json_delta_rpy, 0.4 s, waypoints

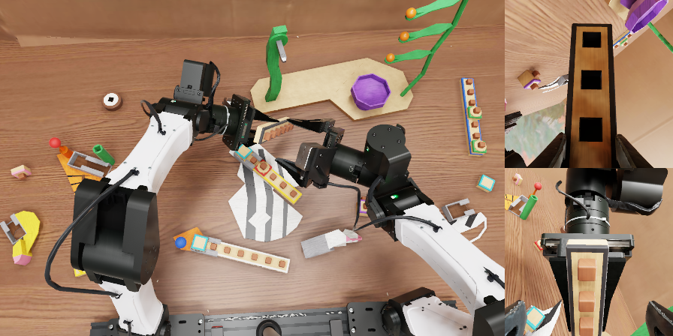R 330 -35 240, 50 85 -19, 73 -29 62, 77. L 390 -11 178, 2 -89 -45, 74 -29 61, 31. Camera 44 46 888, 34 -2 -94, -6 -100 0

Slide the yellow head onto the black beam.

{"right": {"position": {"x": 10.4, "y": 16.4, "z": -3.9}, "rotation": {"roll": 2.3, "pitch": -0.5, "yaw": 1.2}, "grip": 0.83}, "left": {"position": {"x": -2.6, "y": -1.5, "z": 7.0}, "rotation": {"roll": -1.8, "pitch": 0.1, "yaw": -1.3}, "grip": 0.00}}
